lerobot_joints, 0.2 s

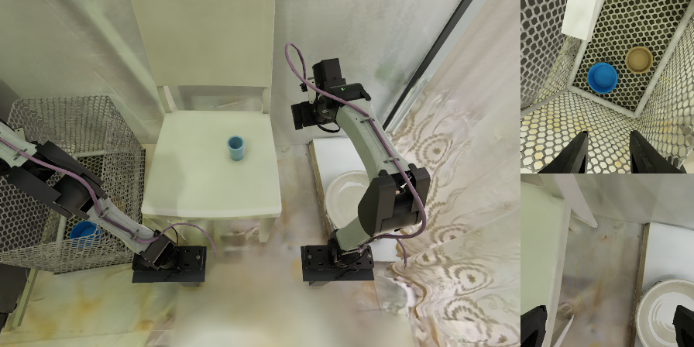R joints 13 87 80 -54 0 0, 368 -167 546, 49 10 -87, 22 -97 1, 83. L joints 59 111 100 -62 0 29, 225 626 489, 14 25 -96, 52 -84 -15, 27. Camera -172 -3 1232, 46 -2 -89, -1 -100 2
{"right_j1.pos": 12.7, "right_j2.pos": 87.1, "right_j3.pos": 80.4, "right_j4.pos": -53.6, "right_j5.pos": 0.4, "right_j6.pos": -0.2, "right_grip.pos": 93, "left_j1.pos": 58.6, "left_j2.pos": 111.2, "left_j3.pos": 100.5, "left_j4.pos": -62.4, "left_j5.pos": -0.5, "left_j6.pos": 28.5, "left_grip.pos": 30}

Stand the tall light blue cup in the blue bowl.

{"right_j1.pos": 12.5, "right_j2.pos": 87.9, "right_j3.pos": 81.4, "right_j4.pos": -54.1, "right_j5.pos": 0.2, "right_j6.pos": -0.2, "right_grip.pos": 94, "left_j1.pos": 49.0, "left_j2.pos": 100.2, "left_j3.pos": 92.7, "left_j4.pos": -68.0, "left_j5.pos": -0.5, "left_j6.pos": 23.2, "left_grip.pos": 31}
